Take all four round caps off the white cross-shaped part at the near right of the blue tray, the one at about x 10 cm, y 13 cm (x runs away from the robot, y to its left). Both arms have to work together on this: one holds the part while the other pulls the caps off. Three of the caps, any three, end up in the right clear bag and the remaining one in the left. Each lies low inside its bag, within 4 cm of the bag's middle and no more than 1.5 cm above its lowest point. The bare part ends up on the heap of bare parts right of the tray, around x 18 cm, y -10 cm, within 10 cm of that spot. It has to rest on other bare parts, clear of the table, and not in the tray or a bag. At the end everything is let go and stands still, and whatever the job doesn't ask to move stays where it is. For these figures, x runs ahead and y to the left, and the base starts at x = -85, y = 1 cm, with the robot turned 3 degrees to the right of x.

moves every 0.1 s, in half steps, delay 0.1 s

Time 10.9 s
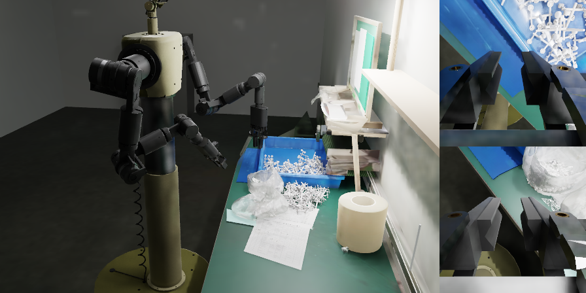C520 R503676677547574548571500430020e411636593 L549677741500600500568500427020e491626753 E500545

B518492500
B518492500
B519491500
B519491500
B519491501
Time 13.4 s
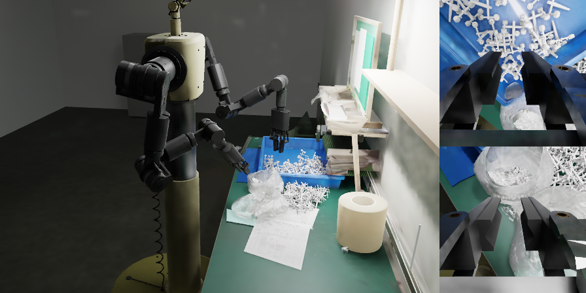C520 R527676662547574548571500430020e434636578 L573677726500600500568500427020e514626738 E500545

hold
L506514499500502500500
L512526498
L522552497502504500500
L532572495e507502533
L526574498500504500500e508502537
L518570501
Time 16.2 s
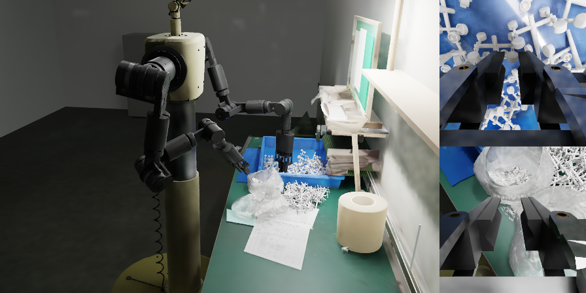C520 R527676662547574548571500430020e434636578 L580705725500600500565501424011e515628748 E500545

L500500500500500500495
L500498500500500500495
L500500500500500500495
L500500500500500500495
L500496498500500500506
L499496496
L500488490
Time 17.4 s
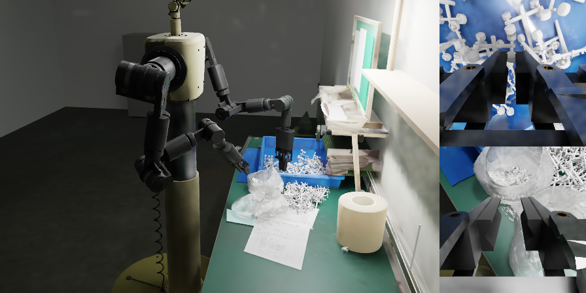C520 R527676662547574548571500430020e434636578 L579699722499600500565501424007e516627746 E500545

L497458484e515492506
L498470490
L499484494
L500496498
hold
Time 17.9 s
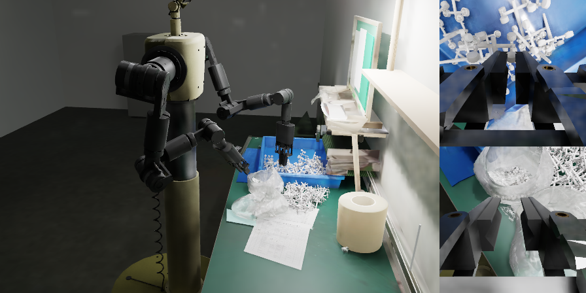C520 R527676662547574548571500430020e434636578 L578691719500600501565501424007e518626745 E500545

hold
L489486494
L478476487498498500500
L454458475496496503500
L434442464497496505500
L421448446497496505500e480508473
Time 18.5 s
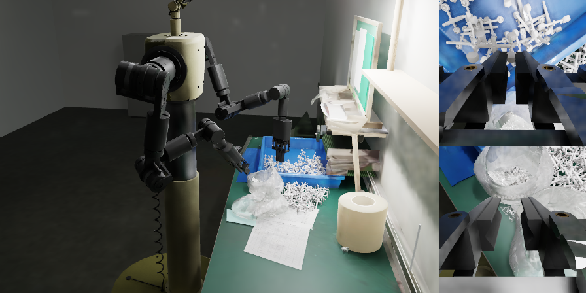C520 R527676662547574548571500430020e434636578 L572684714499600499567500426007e515627742 E500545

L415460435495496505500e473510470
L409476421495498505500
L405488412495498505500
L420492403495498505500
L436494401495496505500e488494461
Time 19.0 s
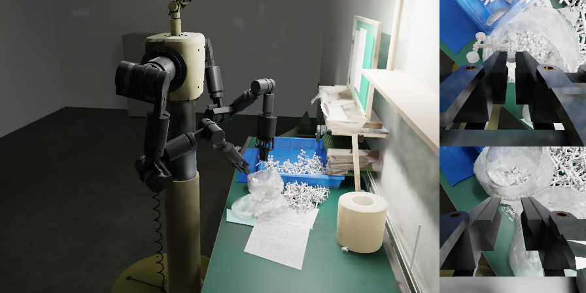C520 R527676662547574548571500430020e434636578 L549677695495600494570500428007e507629731 E500545

L459494395497496505500e509484466
L475496393497500505500
L484496409
L479498428496498503500
L483500458e518492501
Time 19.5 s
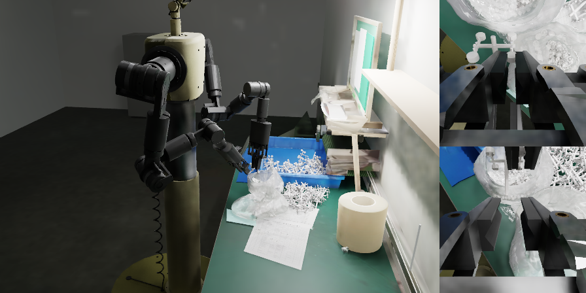C520 R527676662547574548571500430020e434636578 L539676669491599491572500430007e505626720 E500545

L489502480e525496516
L495502495
hold
hold
hold
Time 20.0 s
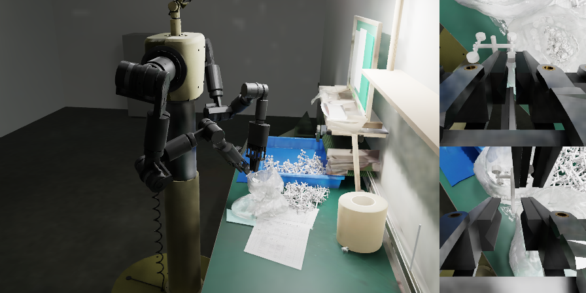C520 R527676662547574548571500430020e435636578 L537676665490599490572500431007e508625721 E500545

R503504504
R507508505
R514514510502498500500
R519520515e530504485
R519522515e530504487
R518522513
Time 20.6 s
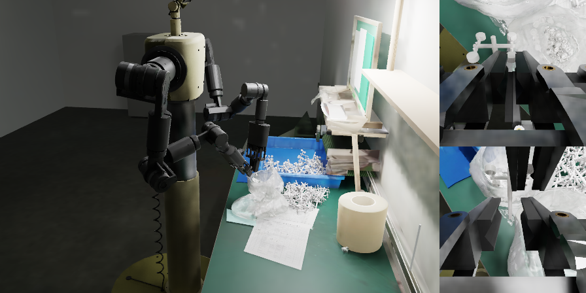C520 R530680663547574548572500430020e438636577 L537676665490599490572500431007e508625721 E500545

R512514512
R507508509
R505502503
Re509502491
Re507502491
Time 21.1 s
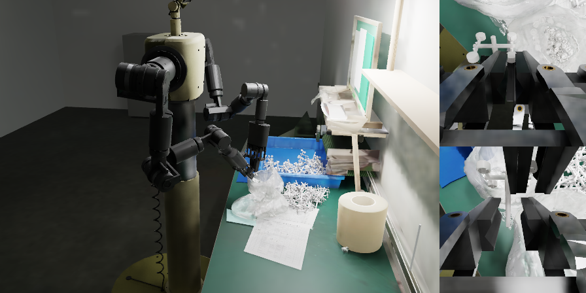C520 R532683666547574548572500430020e441636577 L537676665491599490572500431007e508625721 E500545

hold
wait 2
R498500502
R496500503
R494500503500500500495
R495498505500500500495
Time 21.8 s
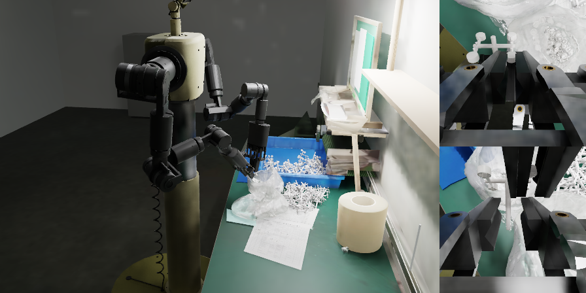C520 R532683666547574549572500431019e442636577 L537676665491599490572500431007e508625721 E500545

R496500503e509500491
R500500502e508502489
hold
hold
hold
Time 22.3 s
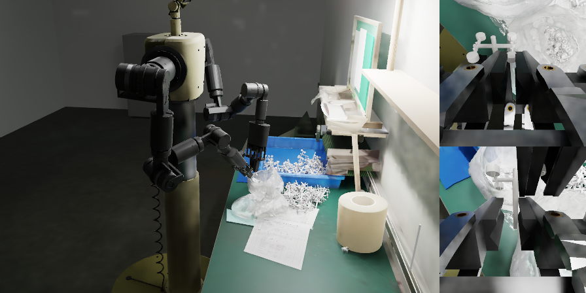C520 R531683667547574549572500431014e442636576 L537676665491599490572500431007e508625721 E500545

hold
R500498498
R502498498
R502500500500500500485 Le516496514
R502500500500500500485 Le516496514
R500498498500500500492
hold
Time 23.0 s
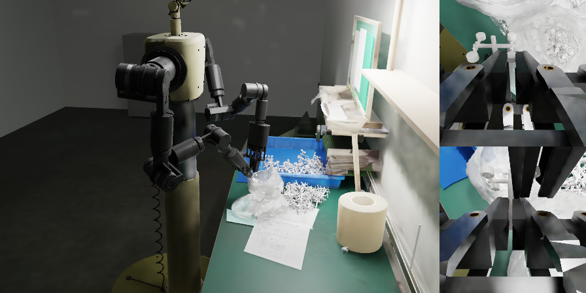C520 R532683666547574548572500430003e443636576 L537676665491599490572500431007e510625722 E500545

hold
hold
L498494500
L498490498
Re510500488 L497486496e528490514
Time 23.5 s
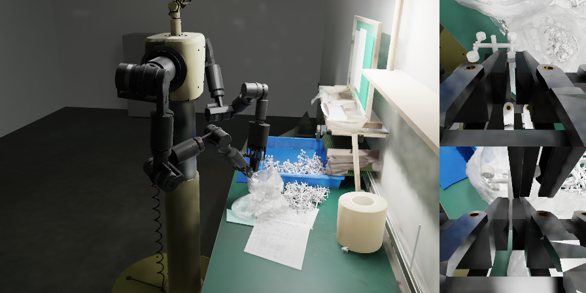C520 R532683666547573549572500430003e443636576 L537676665491599490572500431007e510625722 E500545

Re514502486 L497486496e535488519
L500486498
L498488498
L498482500
L500476502e530484509
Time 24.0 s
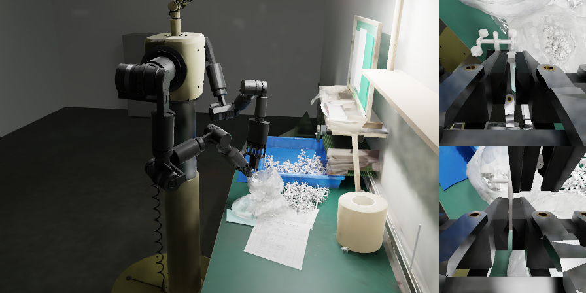C520 R532683666547573549572500430003e444637574 L536673665491599491572500431007e515623724 E500545

L502476500e534482513
L502482502
Re510500488 L500490502
Re510500488
hold
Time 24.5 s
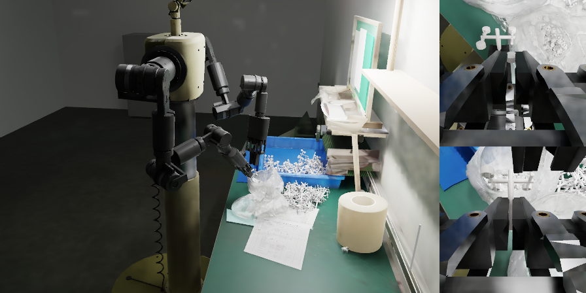C520 R532683666548573549572500430003e445637573 L537668664491599490572500431007e519621725 E500545

hold
hold
R502500502506500497497 L502500489500506498500
R502502502509500493497 L505500481497512496500
R502504502514500486497 L512506464493524493500
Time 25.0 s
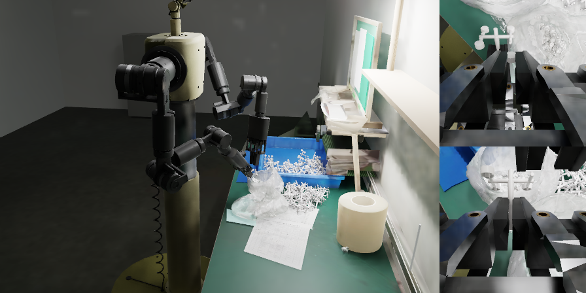C520 R533683666549571550572500431003e445637570 L537668663491599490571499429007e520620725 E500545

R502506502519500481497 L516512445491534491500e527480502
R502508502523500478497 L519534438488536490500e523484504
R504506501525500476497 L521556438488538490500
R504506501527500476497 L519576440488536490500
R502506502527500476497 L517586441488534490500
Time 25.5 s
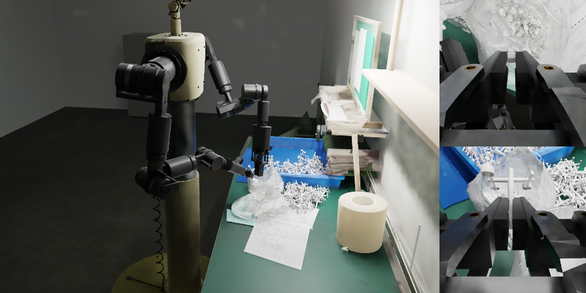C520 R534684668560549562572500431003e439638558 L542677648496598482543486411007e523617724 E500545

R502506502525500476497 L513592453493524493500
R504504501525500476497 L507592467495516497500e466516479
R504504501525500476497 L501588480498508498500e460520478
R504502501523500478497 L494584487
R505500503516500483497 L497566492
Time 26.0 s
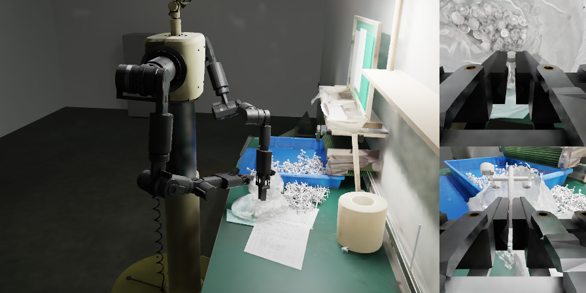C520 R535686668568520570572501430003e442637552 L544701639497598478527480406007e518620722 E500545

R503498504510500488497 L499548494
R500498502507500495497 L499530496500500500516
L499516496500500500516e484504490
L500506498500500500513e487504492
hold
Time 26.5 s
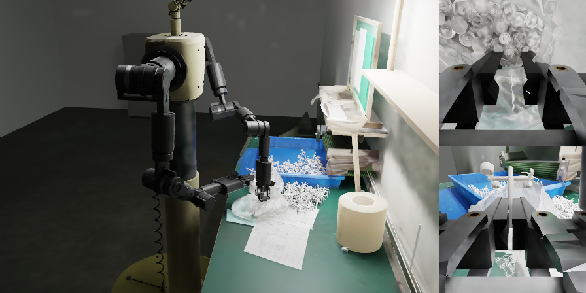C520 R535686668569510571572500430003e445637556 L544711638497598478527480406019e515621719 E500545

hold
hold
hold
hold
L500482502
L501464504
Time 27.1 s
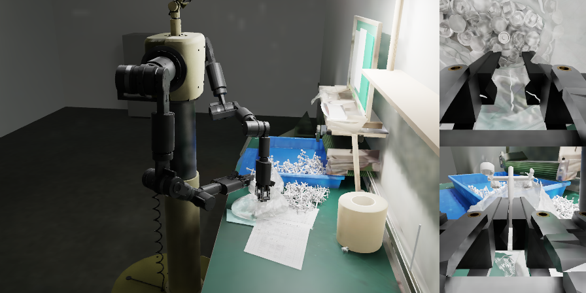C520 R535686668569510571572501430003e445637556 L544710638497598478527480406021e515621719 E500545

L501430508
L500402512
L495394529502490502500
L487398543505482505500
L475406559509474509500
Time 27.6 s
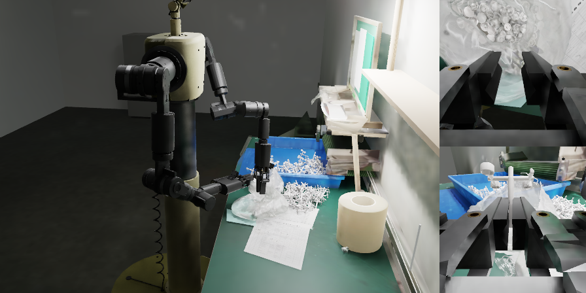C520 R535686668569510571572501430003e445637556 L542689642496598479532481407021e516621722 E500545

L469412570512464510500
L467432574512464510500
L465448574511466508500
L467474570509468509500
L470494564507472509500e493518532
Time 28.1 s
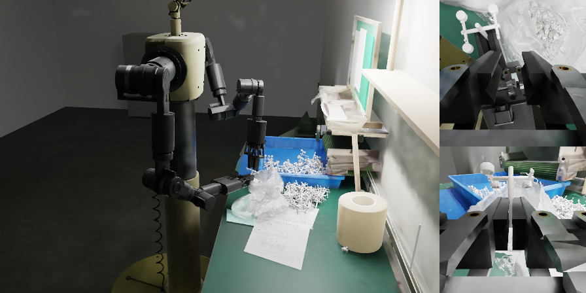C520 R535686668569510571572501430003e445637556 L535670660494599487560494421021e514623723 E500545

L477502544505480505500e503510532
L485504531505490503500
L492502515
L499500504
hold
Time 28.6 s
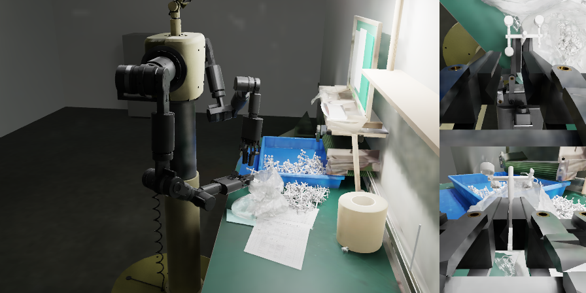C520 R535686668569510571572501430003e445637556 L530671669491599490571499429021e512626727 E500545

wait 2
L498504500
L498508500500500502500
L496516501499500504500
L494522501
L494522501498500502500e508502523
L496520501e511500520
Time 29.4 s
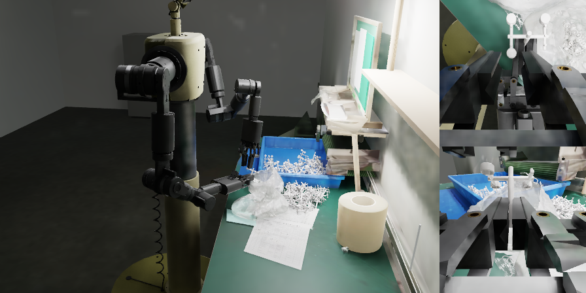C520 R535686668569510571572501430003e445637556 L529674669489599489571500430021e511627729 E500545

L498516500
L500510498
L500504500500500502495
L500500500500500502495
L500498500500500500495
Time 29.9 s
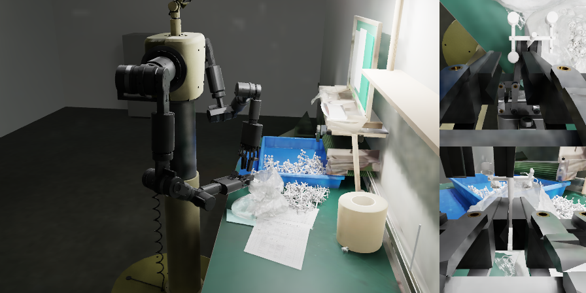C520 R535686668569510571572501430003e445637556 L529677669488599489571501430018e512628732 E500545

L500498500500500500494
L500500500500500500494
L500500500500500500495
L500500500500500500495
L500498500500500500495
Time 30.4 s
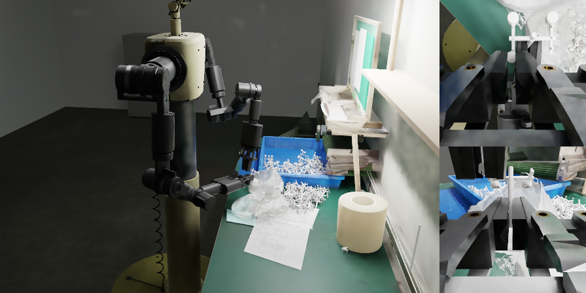C520 R535686668569510571572501430003e445637556 L529677669488599489571501430007e512628732 E500545

L500498500500500500495
L500500500500500500495
L497498496500500500506
L495494495
L493492493
L493492491
L493492491
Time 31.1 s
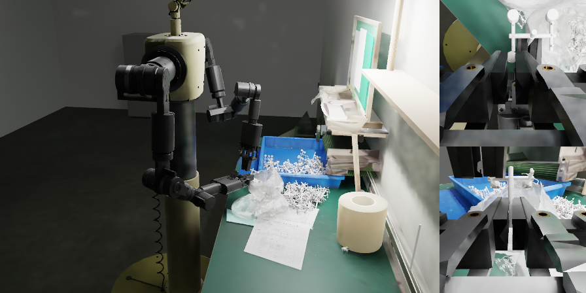C520 R535686669569510571572501430003e445637556 L528677669488599490571501429007e512627731 E500545

L493490493
L497484496e512492498
L500478498e516490497
L502478500
L500482500
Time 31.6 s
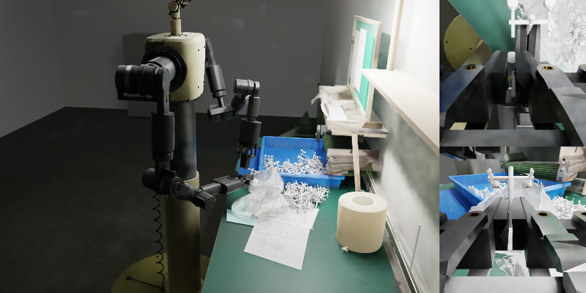C520 R535686669569510572572501430003e445637556 L527673667487599489571501429007e513626729 E500545

L500490500
hold
hold
hold
L508500489497506496500
L517502479497514494500
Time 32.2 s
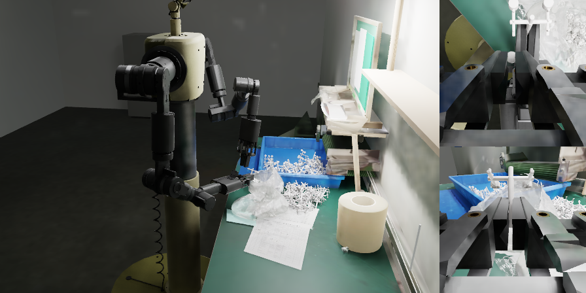C520 R535686669569510572572501430003e445637556 L527671667488599489570501429007e514625729 E500545

L534510456493526491500
L545520438488538488500
L552544431485542484500
L555566428485542484500
L547586438490536487500
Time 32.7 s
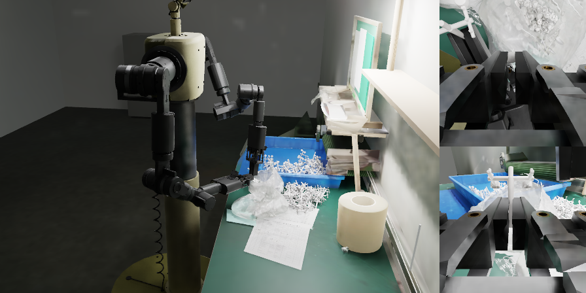C520 R535686669569510572572501430003e445637556 L537678653494598482545487411007e520621728 E500545

L538594447492528489500
L519598467495516493500e469514483
L507598479498506498500e458520478
L496582486
L498560490
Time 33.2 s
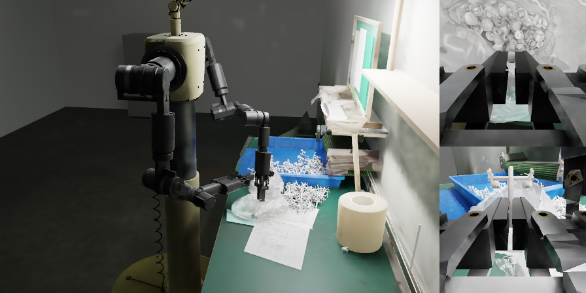C520 R535686669569510572572501430003e445637556 L543704643496598479527481406007e517622725 E500545

L499536494498500498516
L500520498500500500516
L500508500500500500514e489502492
L500502500500500500505e489504496
hold
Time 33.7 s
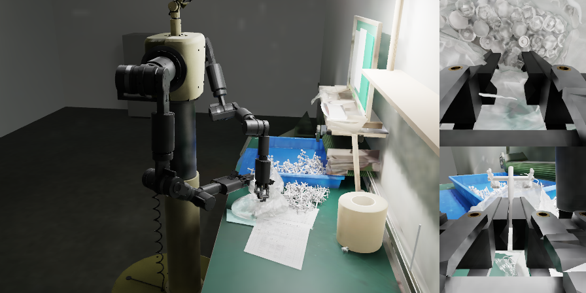C520 R535686669569510572572501430003e445637556 L544711642497598478527480406020e514623724 E500545

hold
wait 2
L500482502
L501466504
L501436508
L502410510
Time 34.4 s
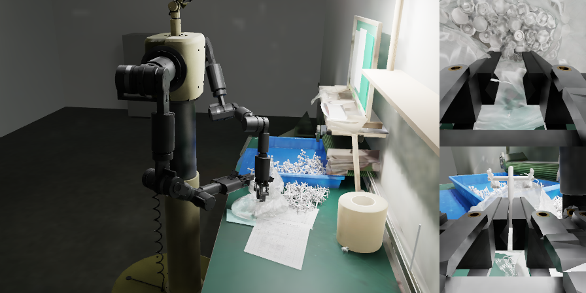C520 R535686669569510572572501430003e445637556 L543705642496597478526479406021e514623724 E500545

L503404522502492502500
L501408534505484505500
L502424552507474509500
L502434562510466511500
L501448569512464512500
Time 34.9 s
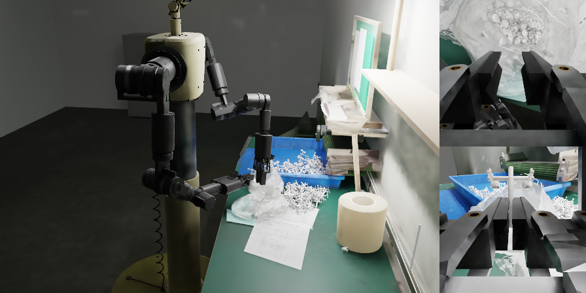C520 R535686669569510571572501430003e445637556 L543683651495598481541485410021e517622726 E500545

L499458569512464512500
L499478567512466512500e517498528
L500494565510470511500e520500539
L504500550507480507500
L501502532505486505500
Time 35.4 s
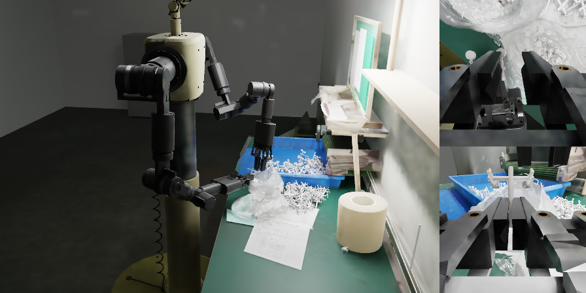C520 R535686669569510571572501430003e445637556 L544676668489599489568499426021e520622730 E500545

L498502514502494502500
L499500504e508496513
Le510496511
hold
hold
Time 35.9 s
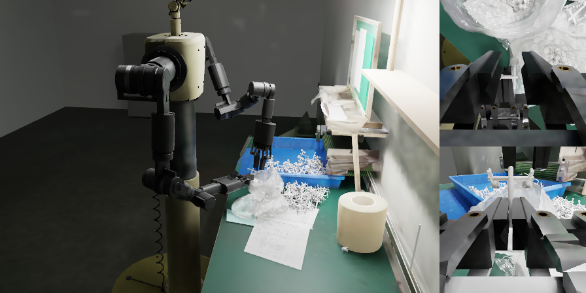C520 R535686669569510571572501430003e445637556 L543677672488599490571502429021e520622733 E500545

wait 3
L502504500
L502508498498498500500
L499514496498496500500
L499520496500494500500e504500515
L499520496e509498517
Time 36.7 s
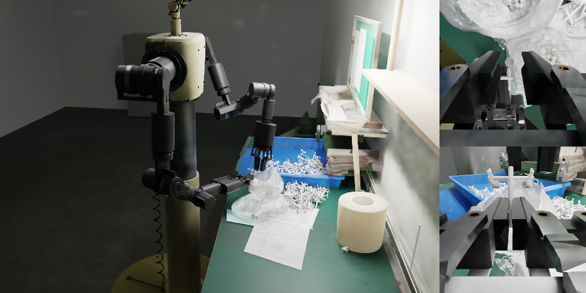C520 R535686669569510571572501430003e445637556 L544678670489599488572500431021e520623734 E500545

L500518498
L497512496
L498508498
L500502500500500500495
L500500500500500500495
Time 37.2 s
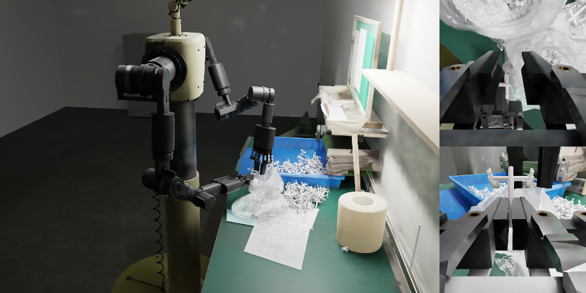C520 R535686669569510571572501430003e445637556 L544682670489599488573500432020e521623735 E500545

L500500500500500500495
L500500500500500500494
L500500500500500500494
L500500500500500500495
L500498500500500500495
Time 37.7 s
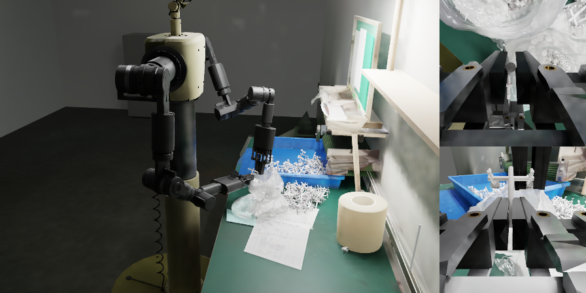C520 R535686668569510571572501430003e445637556 L544682670489599488573500432007e521623736 E500545

L500498500500500500495
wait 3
L503502504500500500506
L505504507
L507506509
L509508509
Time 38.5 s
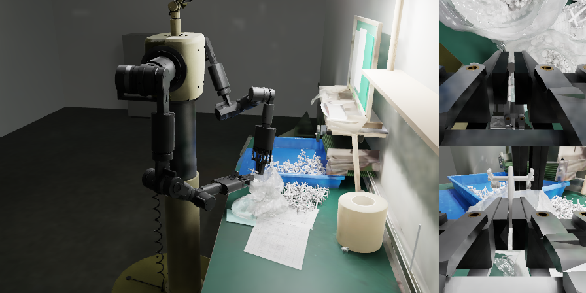C520 R535686668570510571571501430003e445637556 L544682670489599488573500432005e521623736 E500545

L507506509
L507502507e508496513
L505492505e512494510
L507484505
L505484503
